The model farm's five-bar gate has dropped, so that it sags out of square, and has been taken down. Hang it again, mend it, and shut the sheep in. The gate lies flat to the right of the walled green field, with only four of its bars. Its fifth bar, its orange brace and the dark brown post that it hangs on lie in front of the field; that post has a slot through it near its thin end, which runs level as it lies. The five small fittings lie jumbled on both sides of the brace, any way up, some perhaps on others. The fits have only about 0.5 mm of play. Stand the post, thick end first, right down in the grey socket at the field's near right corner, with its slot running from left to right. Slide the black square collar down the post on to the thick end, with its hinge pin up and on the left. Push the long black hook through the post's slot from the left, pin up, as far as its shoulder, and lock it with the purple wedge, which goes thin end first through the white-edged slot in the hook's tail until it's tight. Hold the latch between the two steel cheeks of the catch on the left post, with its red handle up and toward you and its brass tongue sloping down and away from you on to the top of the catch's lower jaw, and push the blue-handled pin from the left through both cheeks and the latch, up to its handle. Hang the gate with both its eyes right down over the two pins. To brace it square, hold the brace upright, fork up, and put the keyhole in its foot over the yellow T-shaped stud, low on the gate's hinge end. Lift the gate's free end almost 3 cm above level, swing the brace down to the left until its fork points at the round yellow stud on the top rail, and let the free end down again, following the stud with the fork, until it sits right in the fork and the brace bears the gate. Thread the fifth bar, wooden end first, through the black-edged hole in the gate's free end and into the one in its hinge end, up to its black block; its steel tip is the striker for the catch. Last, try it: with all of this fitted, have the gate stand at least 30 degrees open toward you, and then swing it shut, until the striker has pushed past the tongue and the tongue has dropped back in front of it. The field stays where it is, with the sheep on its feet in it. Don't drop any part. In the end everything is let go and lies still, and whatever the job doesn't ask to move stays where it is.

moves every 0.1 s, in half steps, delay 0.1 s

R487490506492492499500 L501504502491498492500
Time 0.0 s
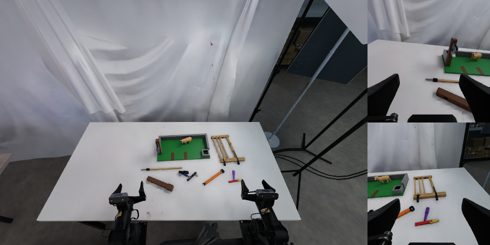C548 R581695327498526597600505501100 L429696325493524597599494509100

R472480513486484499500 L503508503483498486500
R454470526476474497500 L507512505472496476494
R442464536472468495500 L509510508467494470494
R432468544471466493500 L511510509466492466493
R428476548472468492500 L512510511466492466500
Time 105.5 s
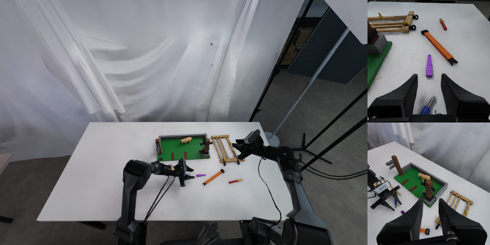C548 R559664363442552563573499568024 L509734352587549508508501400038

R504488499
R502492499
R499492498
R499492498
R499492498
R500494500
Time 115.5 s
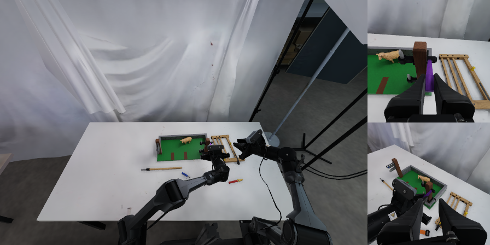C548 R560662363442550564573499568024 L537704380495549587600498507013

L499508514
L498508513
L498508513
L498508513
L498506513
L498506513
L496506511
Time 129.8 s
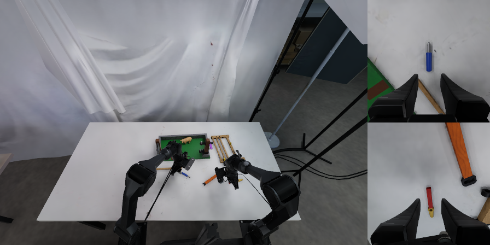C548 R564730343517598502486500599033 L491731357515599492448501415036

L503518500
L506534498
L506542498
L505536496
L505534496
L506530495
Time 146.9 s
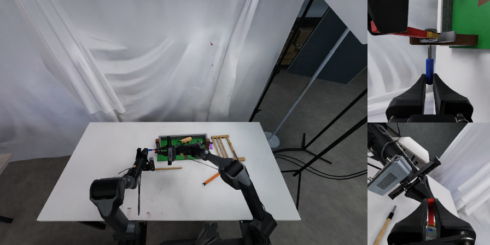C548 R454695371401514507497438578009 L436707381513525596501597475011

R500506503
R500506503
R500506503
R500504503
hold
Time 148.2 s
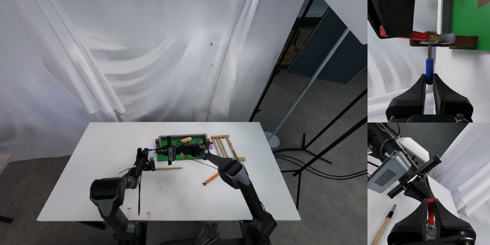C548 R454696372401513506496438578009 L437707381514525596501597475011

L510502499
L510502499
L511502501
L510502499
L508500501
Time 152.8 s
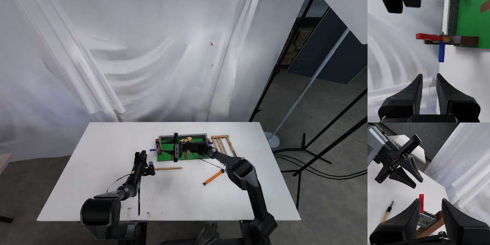C548 R464687375402514514503440580037 L435697369506521598503598479022

R536446564476546499506 L416476471481460484500
R527466545482534500500 L444496487483472486500
R534480550480534501500 L465502514477480482500
R543486558479536502500 L479508534474484478500
R536494548483528501500 L486508530477488482500
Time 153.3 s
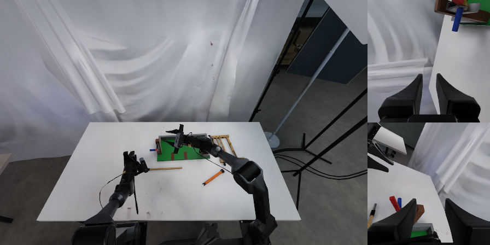C548 R469677385408517537524449583045 L423692367488530594516594472022

R545502554481530503500 L500516528476492478500
R554508564481532503500 L510520531474496475500
R553510563483532504500 L514516530477498475500
R560514565483532504500 L527512529477502472500
R565516565483534504500 L539508530477506470500
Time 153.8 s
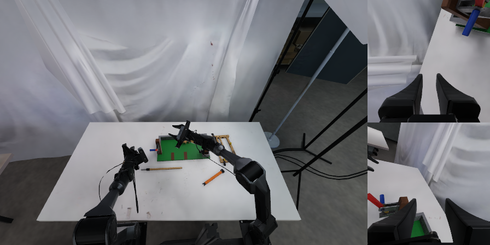C548 R477676395417519552541459581045 L422693374488545588532586460022

R563518559483530504500 L540506526478506471500
R569522560481532503500 L550502526480510470500
R573524559480534504500 L557498525480514467500
R566526554480530504500 L556496523483514470500
R569528551480532504500 L565488521486518470500
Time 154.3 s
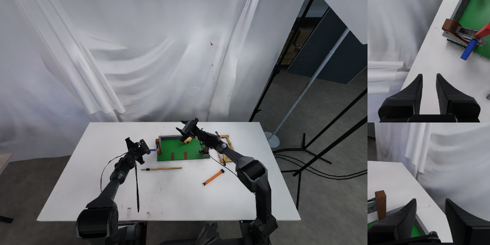C548 R489678407428522566559469575045 L430692380501557582545573449022

R575530552478534505500 L568482521486518468500
R570528546483530504500 L564482517487520472500
R574532545481530505500 L573476515488522471500
R580536542478532505500 L577470514491524471500
R572536536480530504500 L571472510491522474500
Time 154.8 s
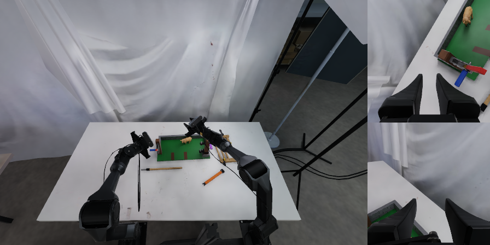C548 R502681416441526576574481564045 L442687385521560577552560439022

R576540535478530505500 L575466508494526474500
R581542534478532505500 L578458505494528471500
R574542529480528504500 L572462502495526475500
R577546527478530505500 L574456498497528474500
R580548524477532507500 L576450497497532474500
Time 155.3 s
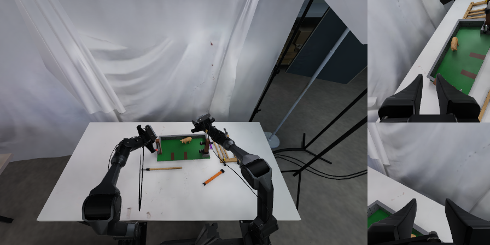C548 R517685423456533583587492549045 L455678388544556571552548430022

R574546519478528505500 L569452495498530476500
R578550518477530504500 L571448488501532476500
R583552514475530505500 L572444486501534476500
R573550512478528505500 L564448486500530479500
R579552510477530507500 L570456483499534477500
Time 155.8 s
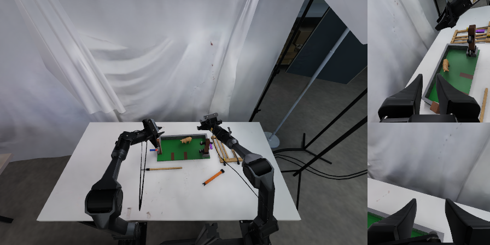C548 R529690426469541586594502533045 L466668388561548563546543422022

R583554506475532508500 L574464482498536476500
R571550503478528505500 L564474483496532480500
R571552500478526505500 L561508488489528483500
R571554498478526505500 L559540492481524487500
R568554497478526505500 L556556495480522488500
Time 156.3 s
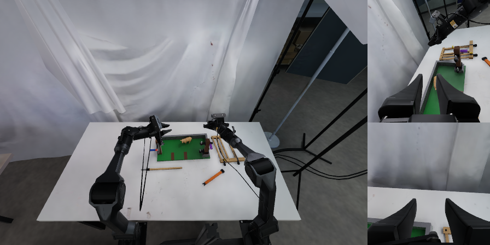C548 R542695427482549585598512514045 L477664388576541550537535414022

R569554495478526505500 L550566494478520492500
R568554490477526507500 L546570493479518494500
R566554489478528508500 L545572491478516495500
R551548489481520505500 L535552489483512496500
R549548487481520505500 L534554484483512496500
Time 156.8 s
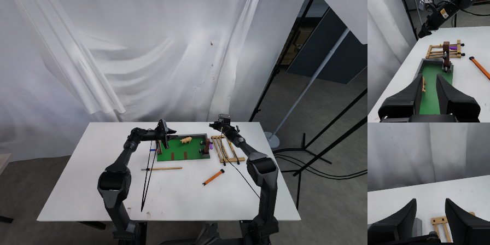C548 R554700427493558581598519496045 L485680388581545537531520407022

R552550485480520504500 L537562482481514495500
R560554481477524507500 L541576481476514497500
R550548484480520504500 L533560480479512497500
R557554478477524507500 L532560476480512498500
R568560472474530509500 L532564473479512497500
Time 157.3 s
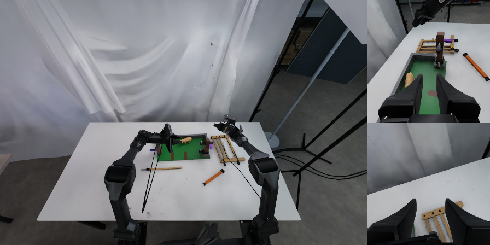C548 R563705424500566575595523479045 L490693387583549527526509404022

R577564464469536513500 L528550474482512497500
R582568457466538516500 L519530476489510496500
R577568451466538516500 L513508481493508495500
R571568448467538517500 L511500483496506495500
R566566445466538518500 L511500483496506495500
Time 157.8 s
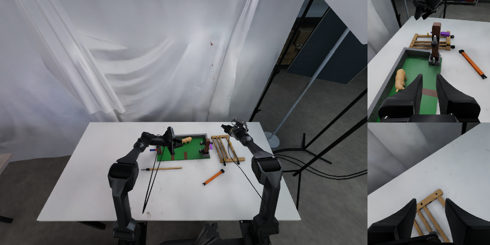C548 R576712419508577563585528455045 L492699386583551522524503403022

R563564442466538518500 L511500483496506495500
R557560437464538520500 L508498485496504495500
R551558436466536518500 L505500490
R546556433466536521500 L502500496
R541554431466536521500
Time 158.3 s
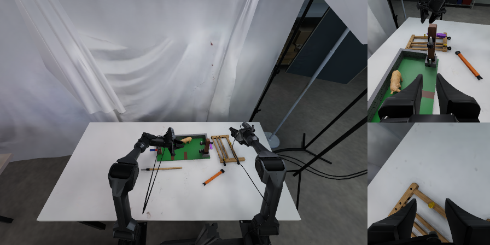C548 R587720408510589544564528429045 L493699384585549520522501402022

R537552429464536522500
R530550427464534522500
R525546427465534524500
R522542427465534524500
R516538426465534524500
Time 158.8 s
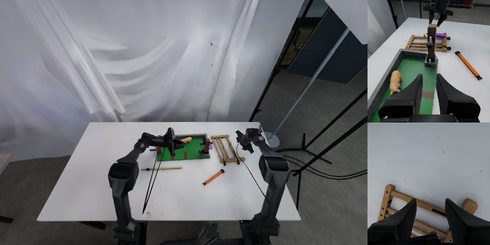C548 R592724398503596527543523413045 L493699384585549520522501402022

R512534430465530524500
R506530442471522519500
R504526449474520516500
R503524453478518514500
R501522455478516514500
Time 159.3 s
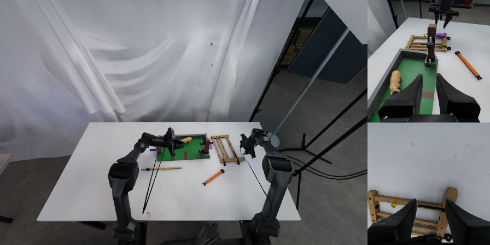C548 R594727390494599514524515404045 L493699384585549520522501402022

R502522456478514514500
R503520463482510510500
R502520465482510510500
R502518465482510510500
R499518462481512511500
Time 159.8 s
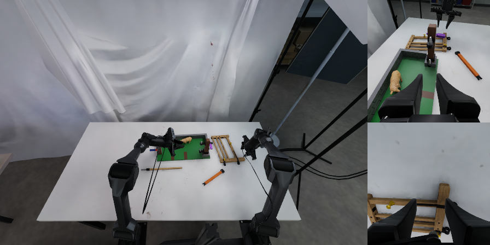C548 R594727386487599509515511402045 L493699384585549520522501402022

R500518463482510510500
R500518469484506506500
R501518473487502503500
R502518477488502502500
R500518479488502502500
